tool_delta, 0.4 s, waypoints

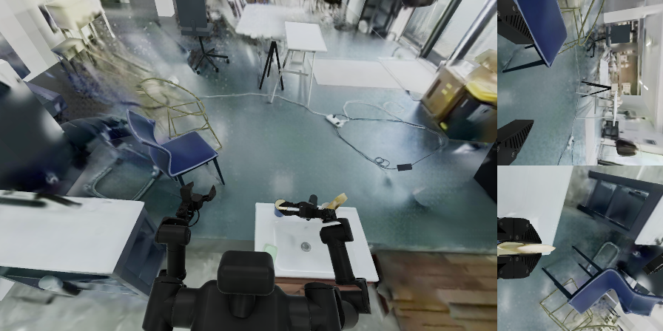R 208 1010 599, -72 57 40, 7 -51 86, 15. L -211 934 700, 19 27 95, 98 -1 -19, 108. Camera 1152, 2 75 67, 100 -3 0

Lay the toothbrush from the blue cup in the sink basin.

R510505491500500500485
